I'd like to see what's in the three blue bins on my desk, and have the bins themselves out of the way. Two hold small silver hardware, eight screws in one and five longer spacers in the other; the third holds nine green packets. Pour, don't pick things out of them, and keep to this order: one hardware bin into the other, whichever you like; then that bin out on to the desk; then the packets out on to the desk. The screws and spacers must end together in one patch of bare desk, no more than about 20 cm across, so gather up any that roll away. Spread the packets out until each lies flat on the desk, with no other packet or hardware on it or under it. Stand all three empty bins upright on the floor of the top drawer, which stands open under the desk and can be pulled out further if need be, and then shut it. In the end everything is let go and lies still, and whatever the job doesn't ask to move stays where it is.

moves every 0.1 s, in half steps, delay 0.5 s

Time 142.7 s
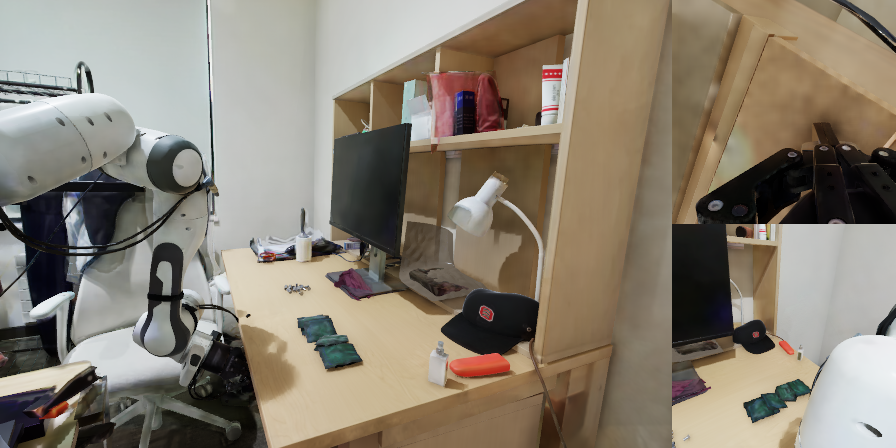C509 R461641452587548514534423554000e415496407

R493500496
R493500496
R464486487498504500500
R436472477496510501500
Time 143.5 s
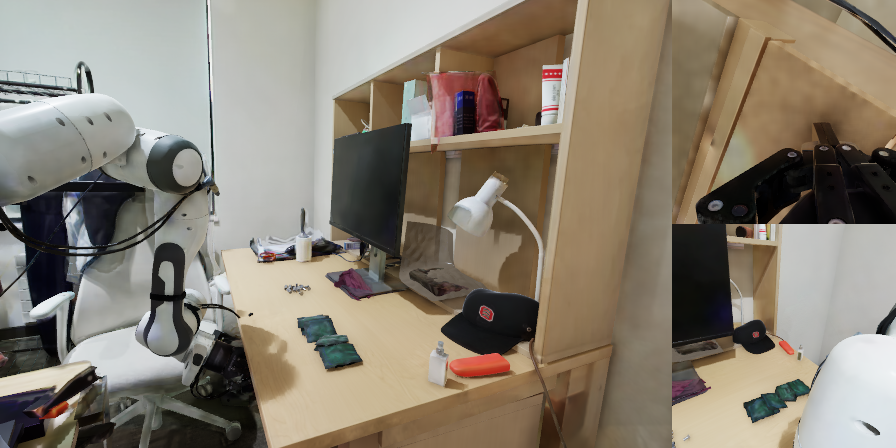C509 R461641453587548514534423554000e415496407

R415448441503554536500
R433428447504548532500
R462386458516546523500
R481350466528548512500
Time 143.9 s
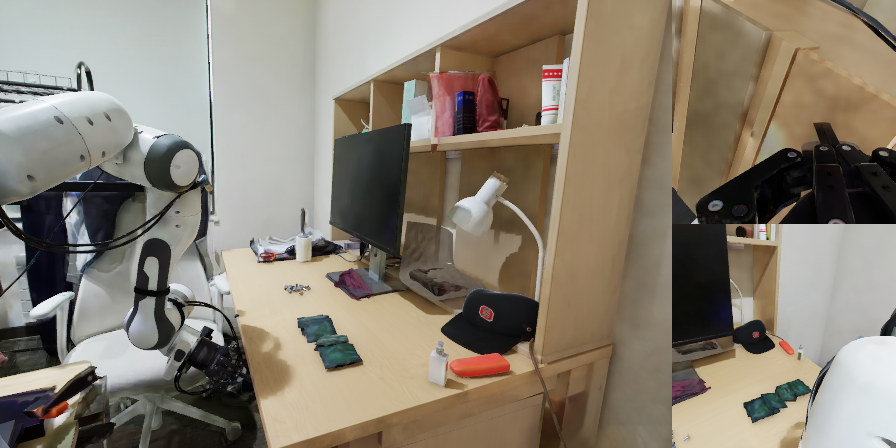C509 R448642450583556504547426548000e413494407

R496340460545560505500e493344417
R501344448556570500500e483344409
R513366420562576499500
R521384396565580498500
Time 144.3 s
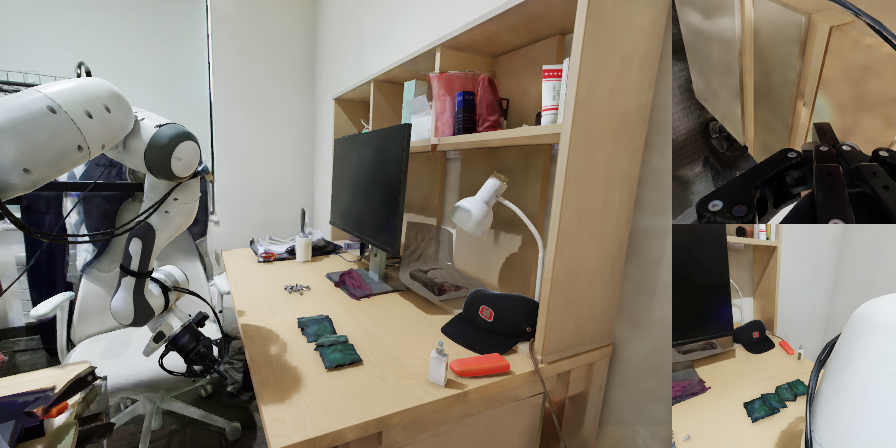C509 R434637446572568487569434530000e415486404

R531404372564582500500
R536414359564584500500
R542418355562586501500
R546420356562586501500
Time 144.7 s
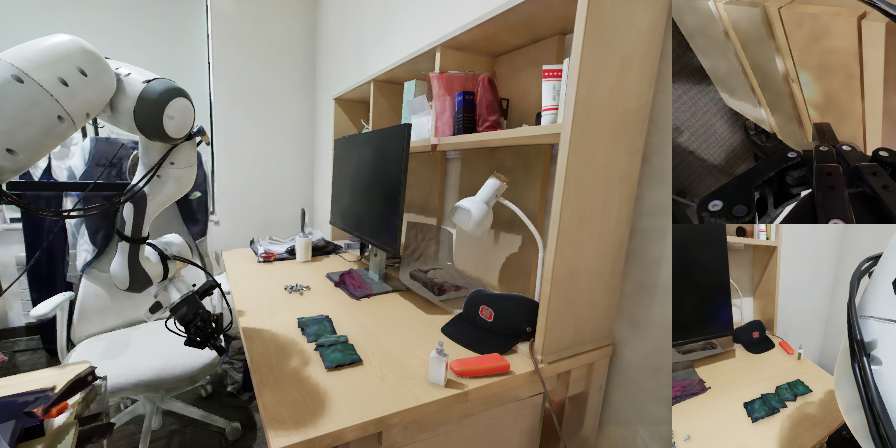C509 R434618445565574483574433491000e417470395

R550424363562588499500
R555426368562590499500
R558430380560590499500
R562434387560590499500
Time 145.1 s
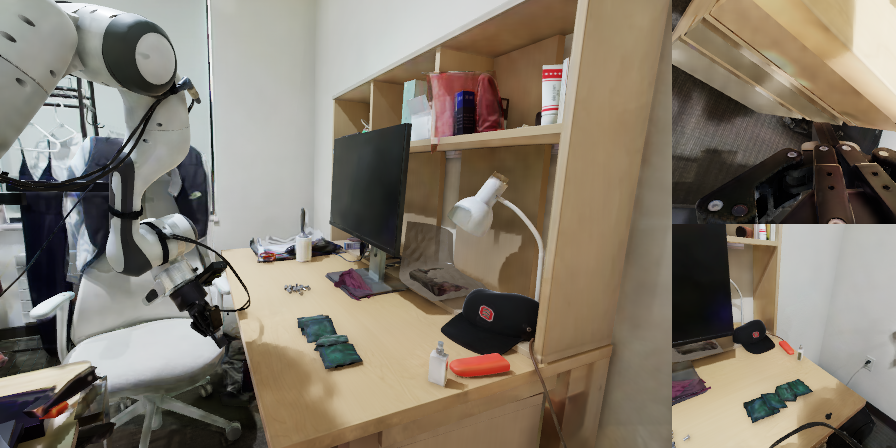C509 R439606432558580484559445441000e416454381

R565438401558592500500
R568442410558594500500
R569446424556598500500
R572450436554598503500
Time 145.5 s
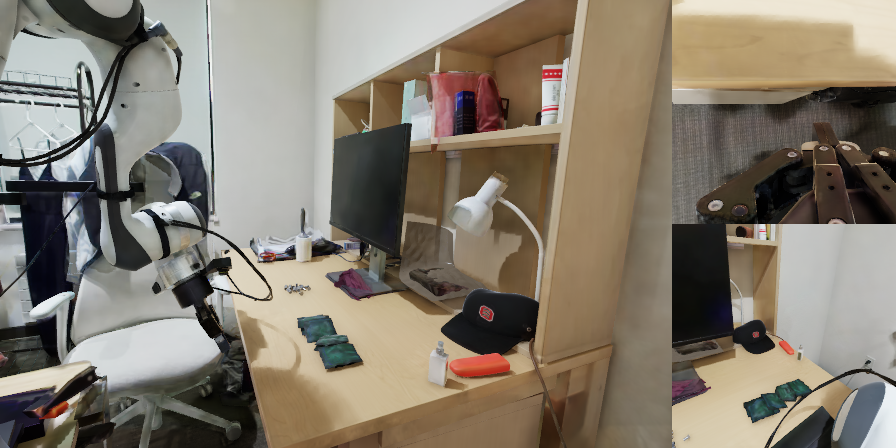C509 R447599414550585485523470408000e413442366

R573454453551602506500
R576460466549602506500
R579464484547604507500
R582468500545604507500
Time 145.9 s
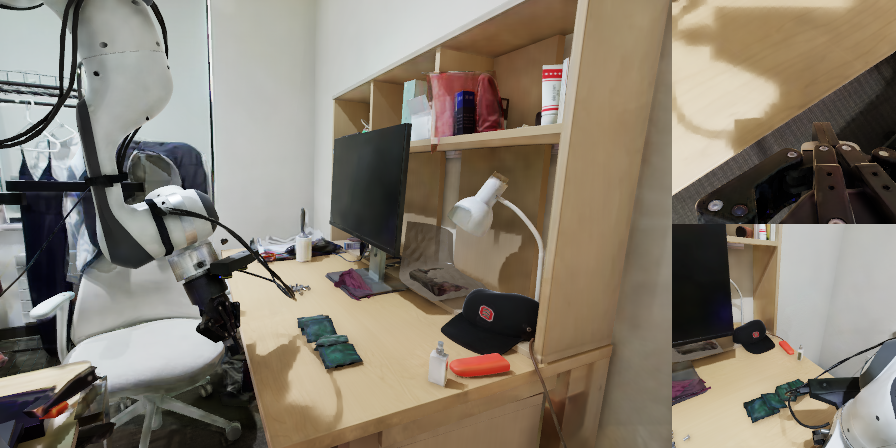C509 R458592401542590488476499403000e409436354

R589472518544604509500
R593478532542604510500
R593488550540604512500
R592498563539604515500
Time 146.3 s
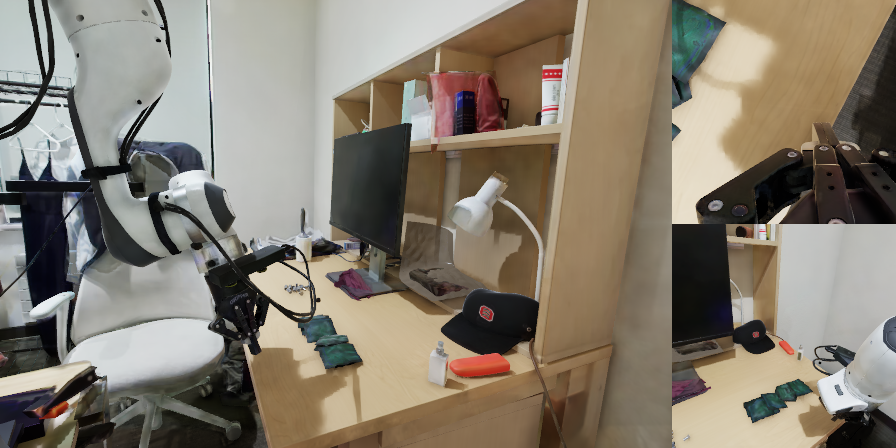C509 R468587394535593492436518425000e408435348

R592508578535602518500
R590514586532602521500
R586520594529602524500
R583522600527600526500
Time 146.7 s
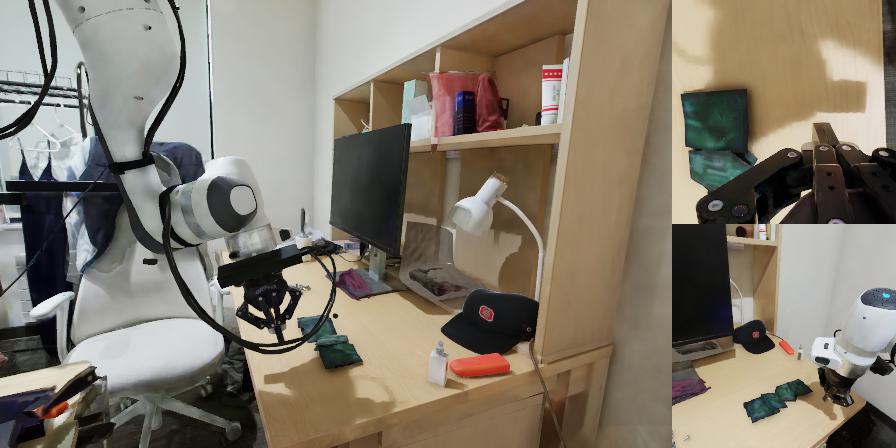C509 R481582395528596497407526475000e409435346

R570524598526602530500
R561526594525602533500
R536542567518576530500
R517554541513550526500
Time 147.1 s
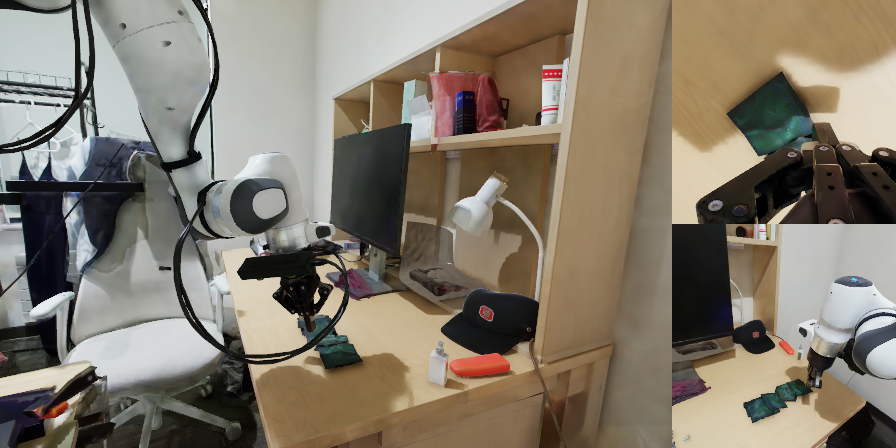C509 R496581406522597505409518538000e418439350

R501546520507526519500
R494532510503514514500
R496512507502506510500
R496500507502504508500
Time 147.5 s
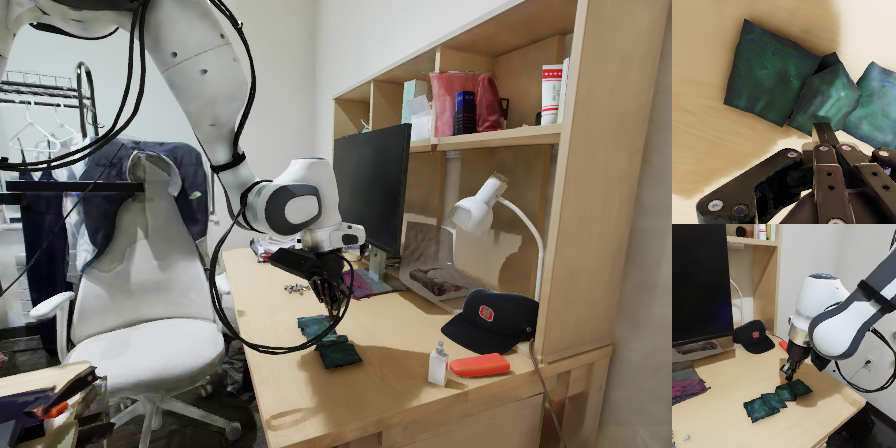C509 R506582418515598510435502576000e427445355

R495496505501502506500
R493498504500502506500
R490500502500500506500
R492500500
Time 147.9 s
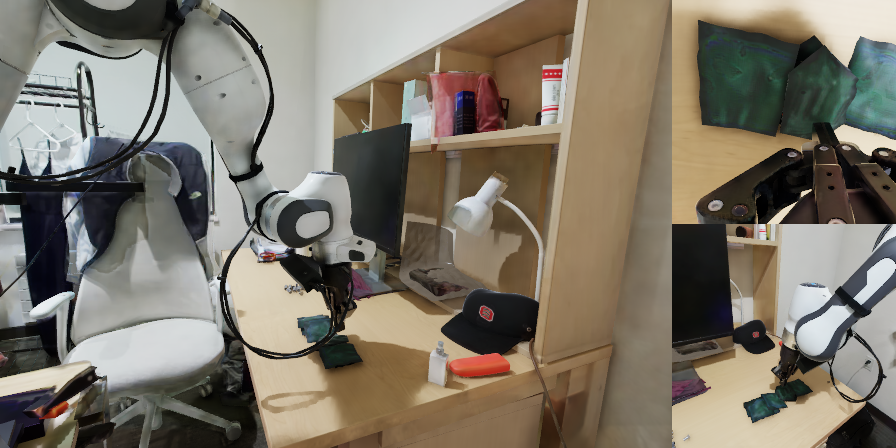C509 R509589422509599513452493588000e434451358

hold
hold
hold
hold
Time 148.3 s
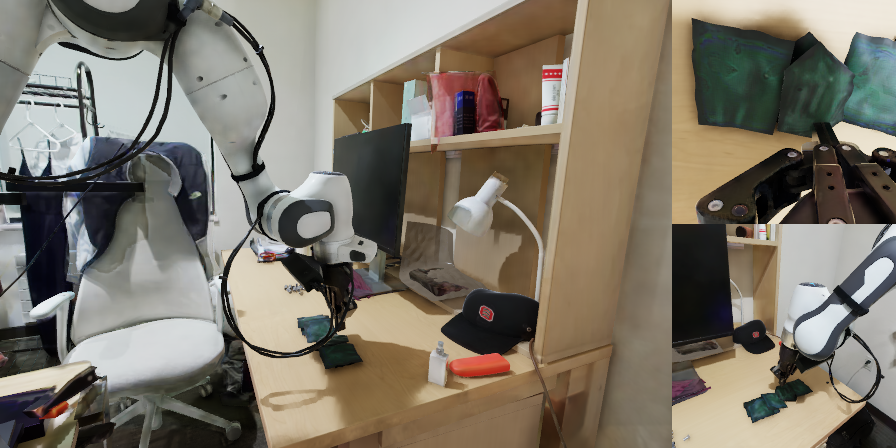C509 R509589423509599513454492588000e434451358

hold
hold
R500512498
R497526495
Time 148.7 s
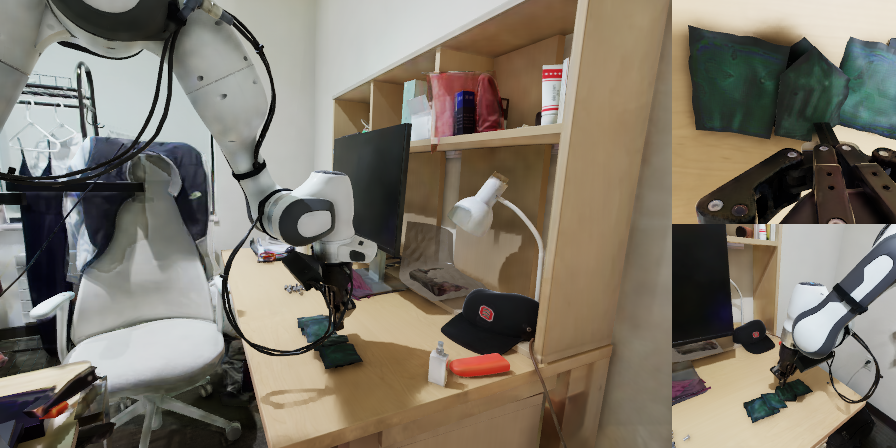C509 R508589423507599513455491589000e434451358

R497532495
R499534496
R506530499
R513528503
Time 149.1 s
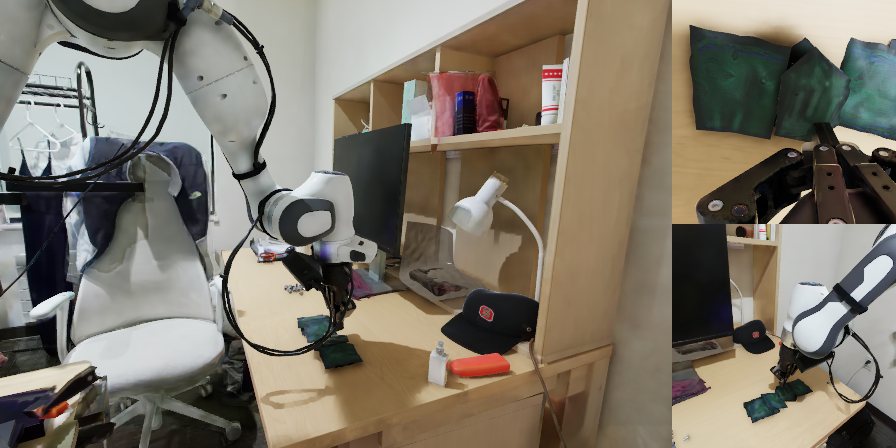C509 R508589423507599513454491588000e435451358

R524526504502500493500
R531530507500500494500
R537532507
R543534506
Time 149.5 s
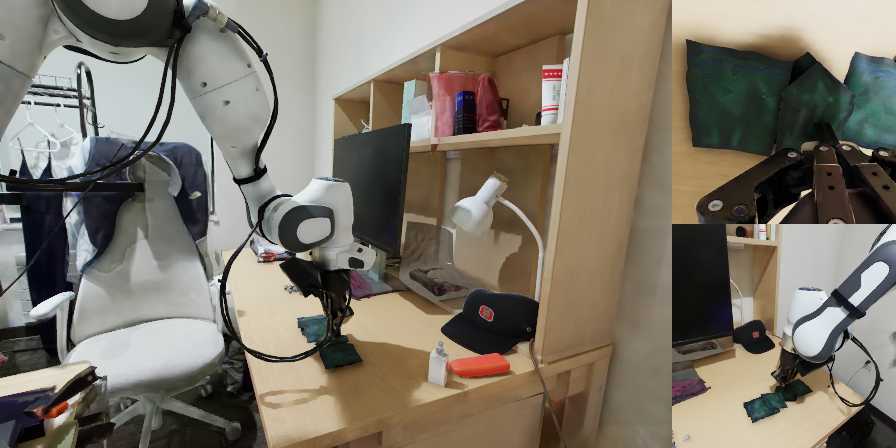C509 R506593422505599512454491588000e436452358

R545534505
R544534503
R542534502
R539534500
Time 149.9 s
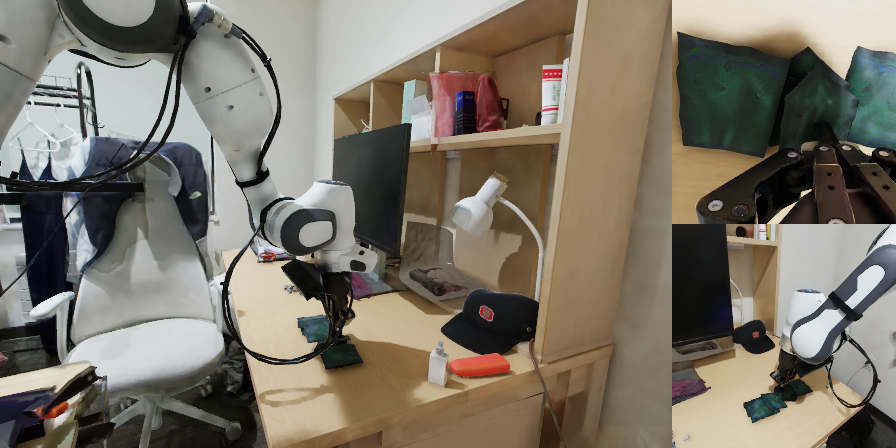C509 R507594423505599513454491588000e437454358

R539530500
R539526500
R539526500
R539528500
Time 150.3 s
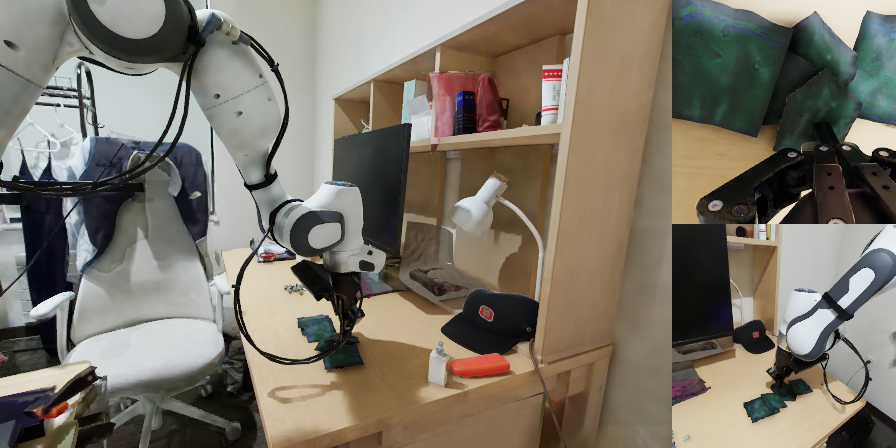C509 R513595425506599515454490588000e440457359

R539528500
R542528502
R542530502
R542530502
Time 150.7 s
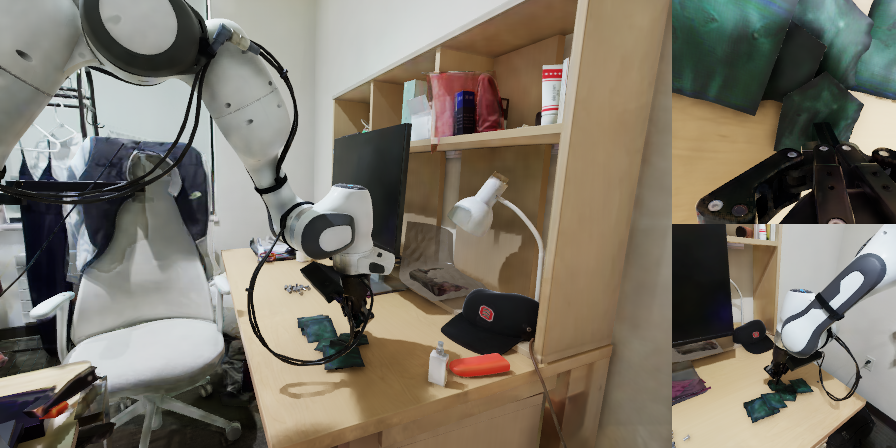C509 R518596427506599515454490588000e442459360

R542532502
R541532500
R541532500
R541534500
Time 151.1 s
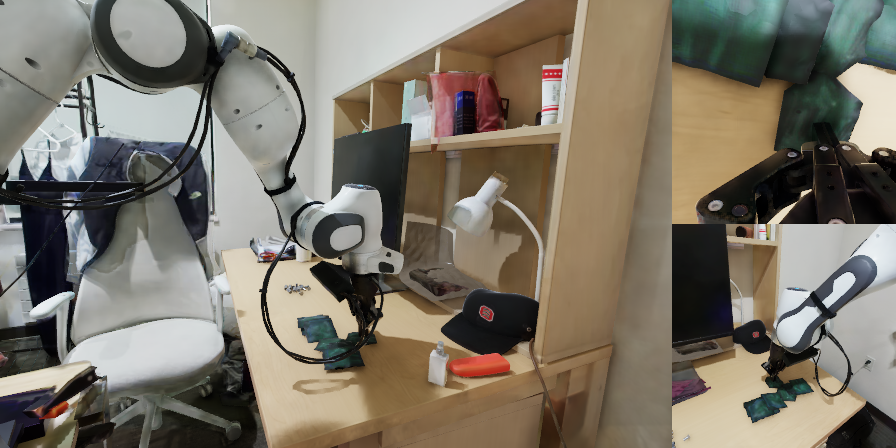C509 R523596428506599515454489588000e444462361

R537518499
R532500498
R517468496494498501500
R503438495493498504500
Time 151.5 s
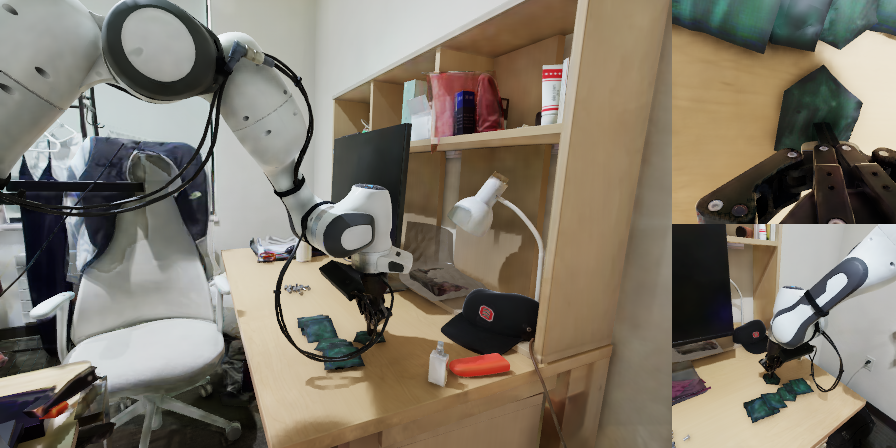C509 R529596430506599515454489588000e447466362

R448436497490498509500
R392440499487498514500
R345460498486498518500
R317478493484500519500
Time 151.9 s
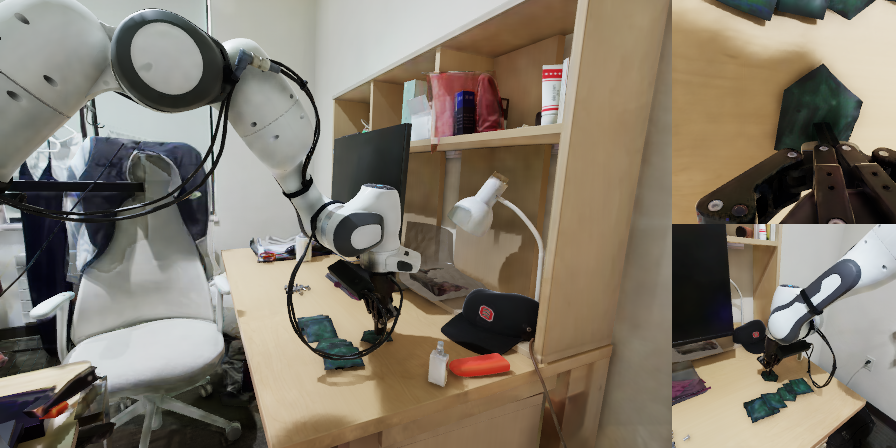C509 R533595431506599515454489588000e448468362

R337502486485502520500
R367520478483504521500
R419518473486506512500
R459512475491508504500
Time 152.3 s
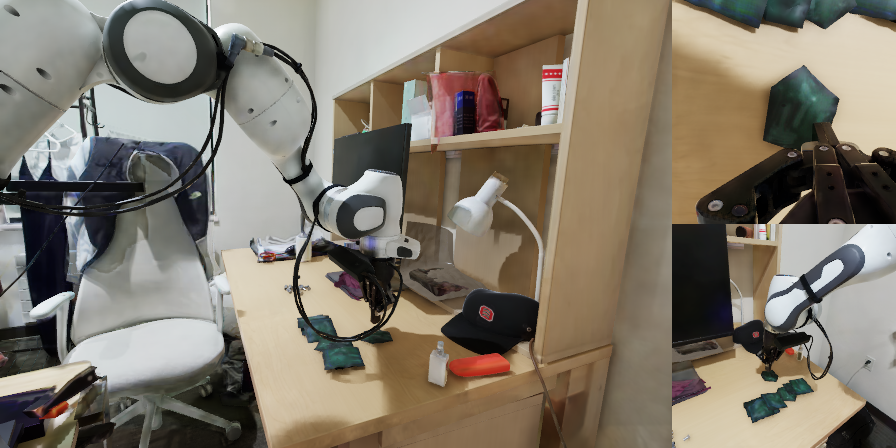C509 R527588432499599512453489587000e446465362

R480502478494508500500
R489496482496506499500
R492494484496506499500
R492494484495506497500
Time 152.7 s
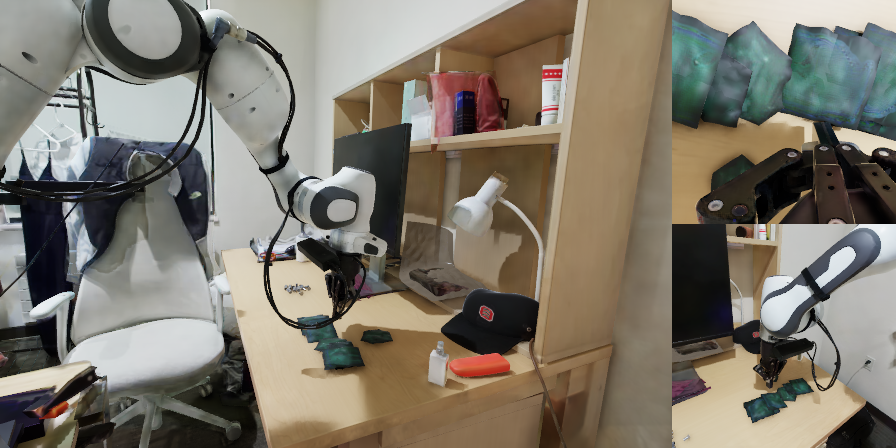C509 R507588434488599506451489587000e440459363

R492494485497506497500
R495494487
R498496492
hold
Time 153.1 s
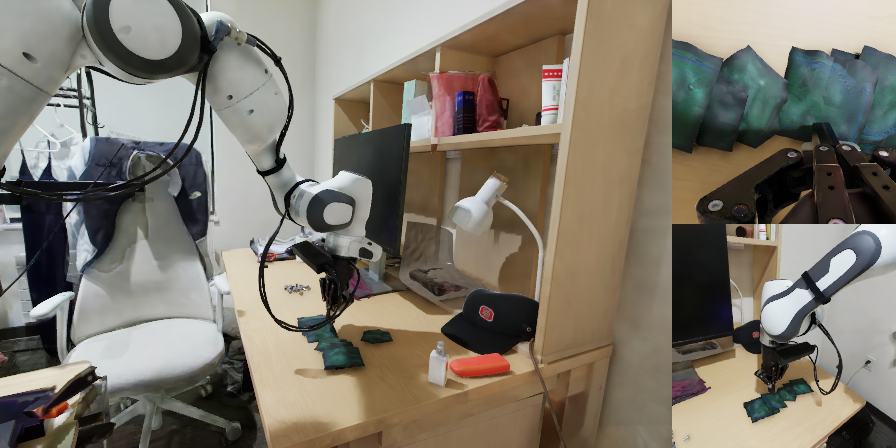C509 R503590433485599504452489587000e440459363

R503502503
R503504505
R505506505
R505504505
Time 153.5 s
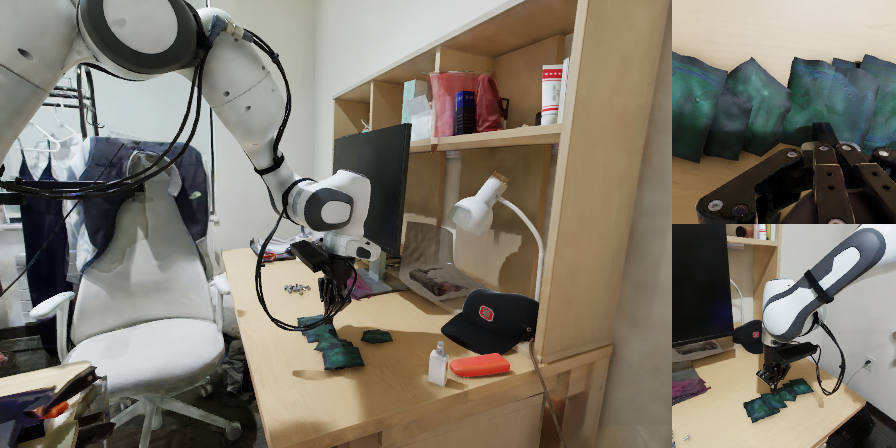C509 R501590431485599503454491588000e439457363

R505504503
R505504503
R502504501
R502504501
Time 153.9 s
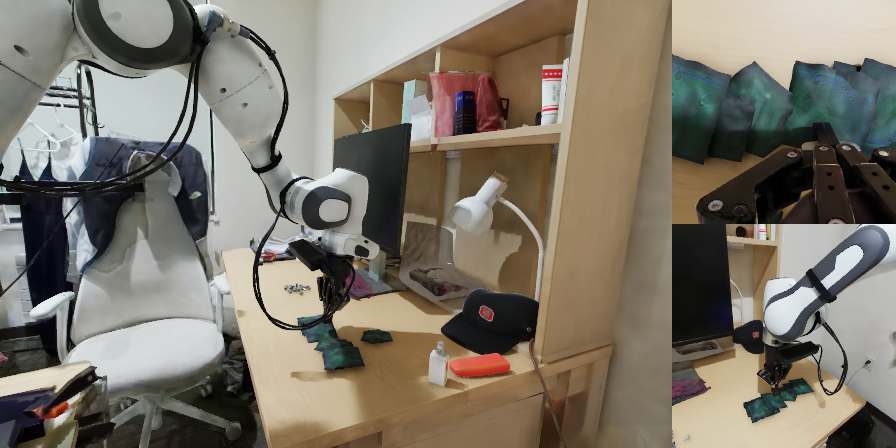C509 R501589431486599502454491589000e438456363

R502504501
R495516497
R488530495
R488534495
R493534496
R497530497
R500526498
R498522499
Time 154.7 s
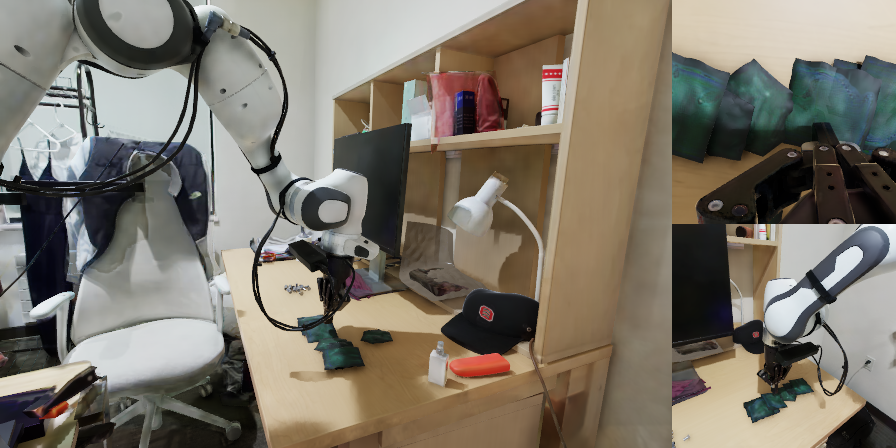C509 R501590431487599503454491589000e438457363

R495520497
R488516495
R483510492
R477510489
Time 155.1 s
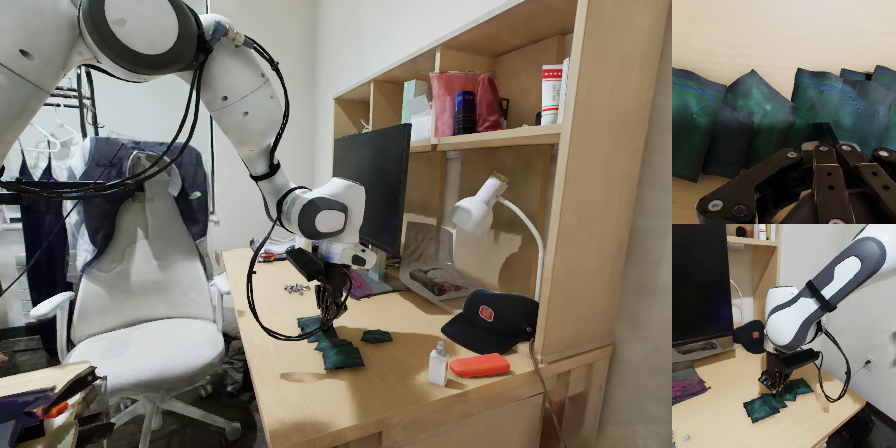C509 R500594430487599503455491589000e439458364

R470510487
R465510482
R460510479
R457510478
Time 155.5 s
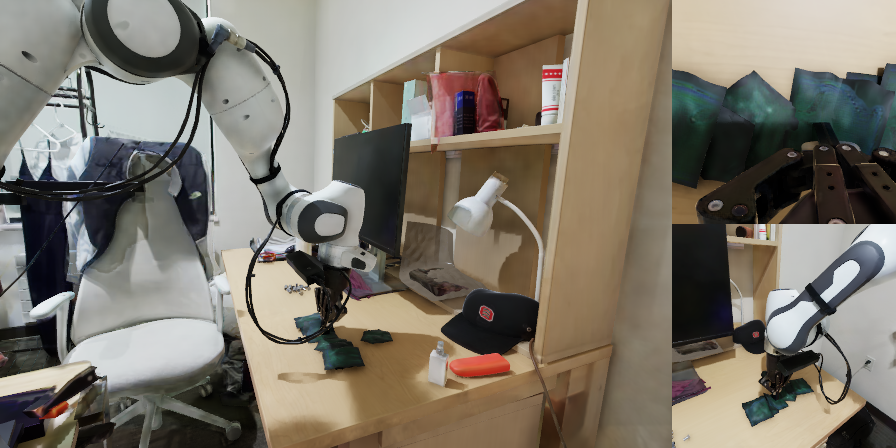C509 R500596430487599503455491589000e439458364

R455510478
R455510478
R453510479
R453510479
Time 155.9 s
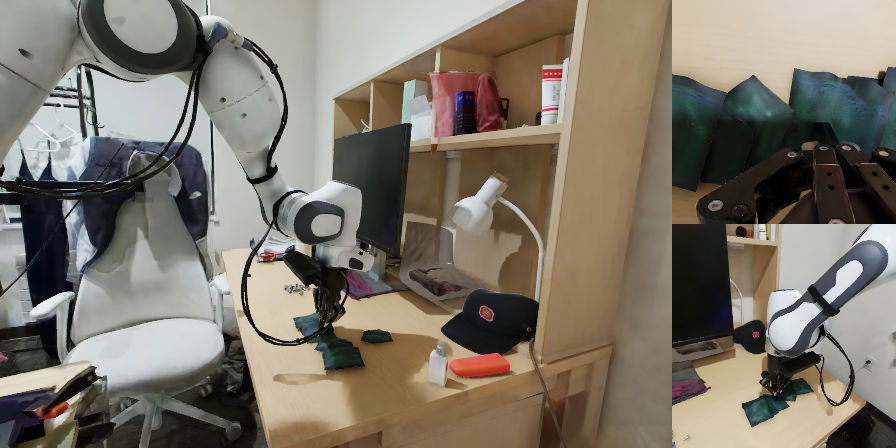C509 R499596430488599504454491589000e438457363

R453510479
R453510479
R451510479
R452512481498500507500
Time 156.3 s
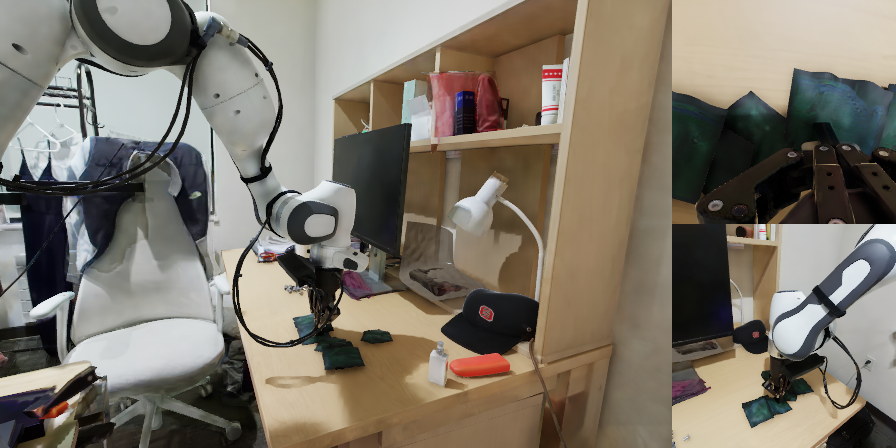C509 R496596428489599504454491588000e437456363

R450512482500500506500
R450512482500502506500
R450512482500502506500
R448512482500502506500
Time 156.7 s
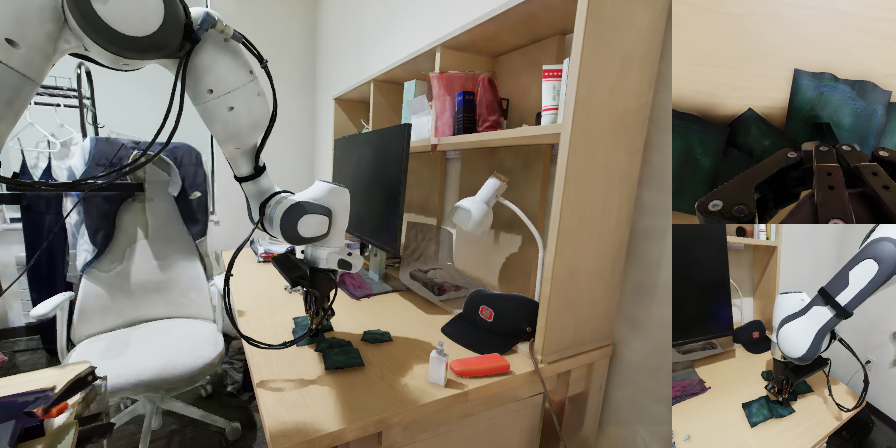C509 R493596426489599503454492588000e435454362

R448512482500502506500
R448512482500502506500
R448512482500502506500
R448512482500502506500
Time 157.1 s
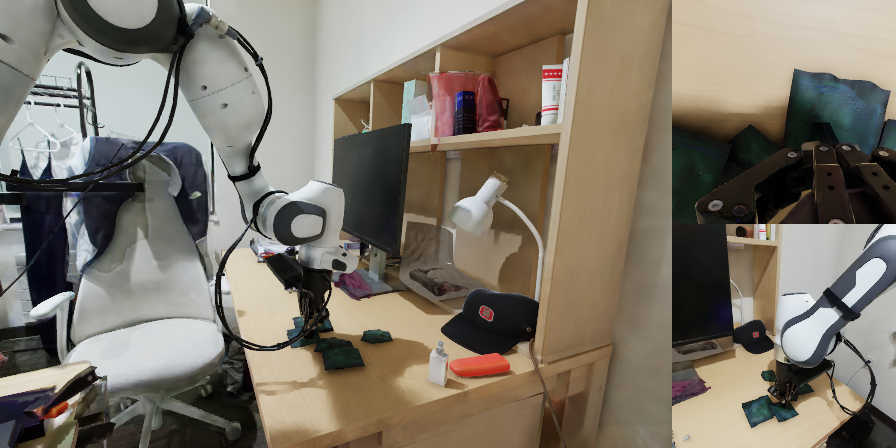C509 R490596424489599503453492588000e434452362

R448512482500502506500
R448512482500502506500
R448512482500502506500
R448512482500502506500
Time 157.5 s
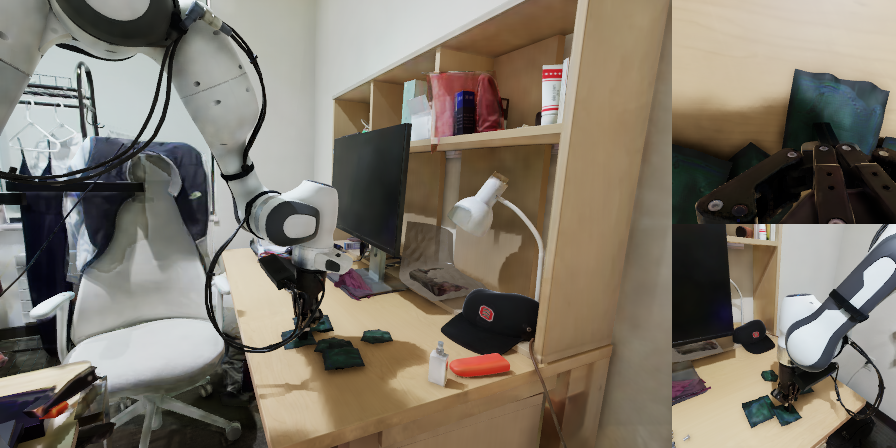C509 R487596423489599503453493588000e432451361

R448512482500502506500
R448512482500502506500
R448514482500502506500
R450514484500502506500
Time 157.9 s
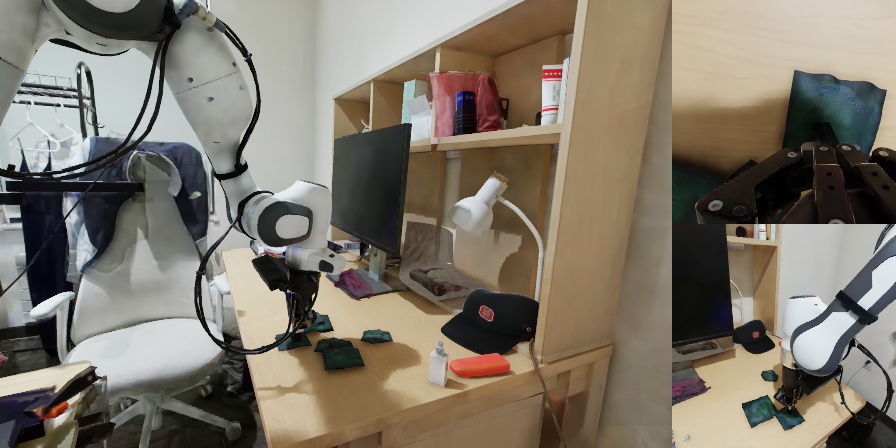C509 R484596421489599503453493588000e431449360

R450514484500502506500
R450514484500500508500
R448514482500500508500
R448514482500500506500
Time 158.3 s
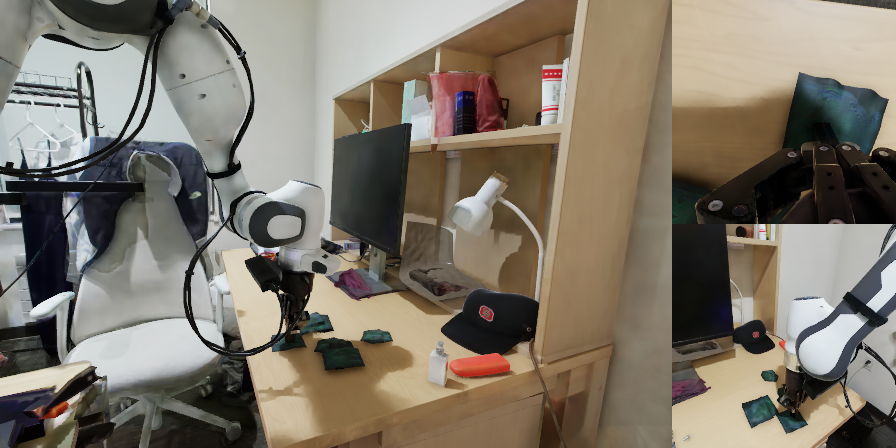C509 R480596420489599502454493588000e429448359

R448514482500500506500
R450514482500500506500
R450514482500502506500
R452494483500502506500
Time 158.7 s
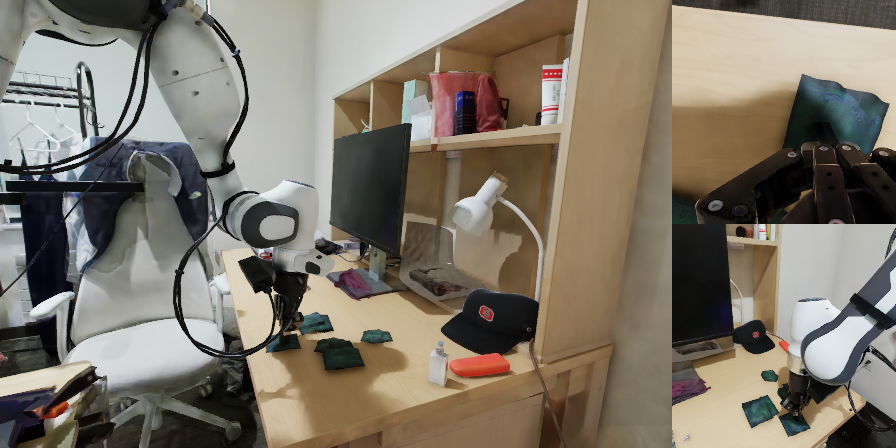C509 R477596418489599502454493588000e427446359

R452472483500502508500
R484448519500500506500
R522424552
R561428594
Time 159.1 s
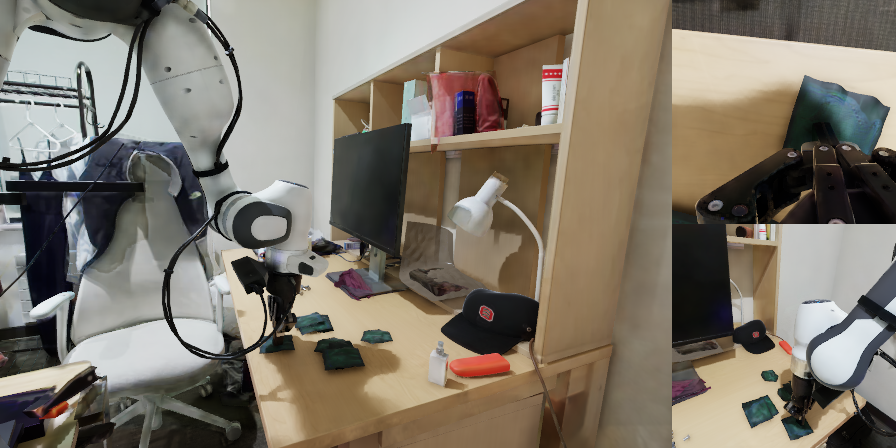C509 R474595417490599502453493588000e425445358

R587446624
R601472644500500506500
R608498650498500507500
R597532628496500509500
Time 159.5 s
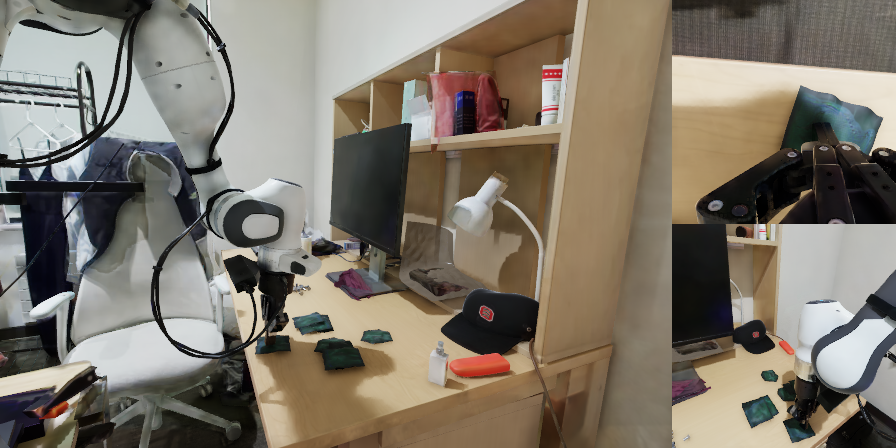C509 R471594416489599502454493589000e423444358

R584554602496500507500
R558550564496500507500
R536536536495500505500
R519516516495500505500
